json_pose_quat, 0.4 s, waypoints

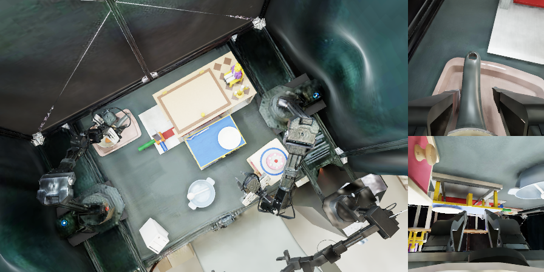R -172 -133 132, 80 24 -56, -31 95 -4, 28. L 298 211 34, 17 -67 -72, -97 -26 2, 38. Camera -109 9 1459, 12 -7 -99, -48 -88 0
{"right": {"position": [-0.172, -0.133, 0.132], "rotation": [0.467, -0.147, 0.870, 0.058], "gripper": 0.028}, "left": {"position": [0.298, 0.211, 0.034], "rotation": [0.233, 0.739, -0.561, 0.290], "gripper": 0.038}}

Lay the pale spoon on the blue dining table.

{"right": {"position": [-0.164, -0.086, 0.122], "rotation": [0.382, -0.278, 0.877, 0.090]}, "left": {"position": [0.304, 0.208, 0.072], "rotation": [0.229, 0.732, -0.566, 0.303]}}
